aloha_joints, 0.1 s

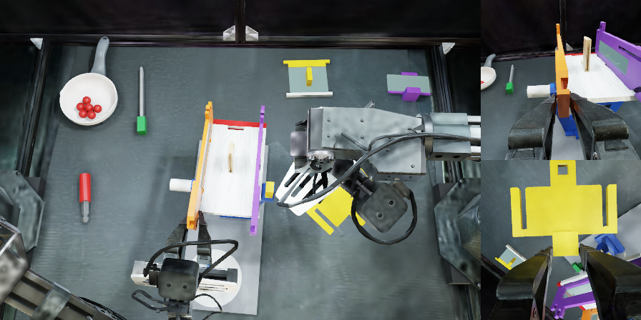R joints -3 2 2 -6 96 -139, 42 -136 224, 10 -20 -98, -71 67 -21, 28. L joints -30 34 1 67 106 -130, -16 60 171, 99 -7 -15, -7 -100 0, 10. Camera -173 -23 868, 35 2 -94, 2 -100 -1
[-0.528, 0.588, 0.022, 1.166, 1.846, -2.270, 0.17, -0.059, 0.031, 0.031, -0.102, 1.681, -2.419, 0.47]

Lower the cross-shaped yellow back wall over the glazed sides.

[-0.528, 0.588, 0.022, 1.166, 1.846, -2.270, 0.00, -0.078, 0.068, -0.190, -0.290, 1.737, -2.251, 0.01]
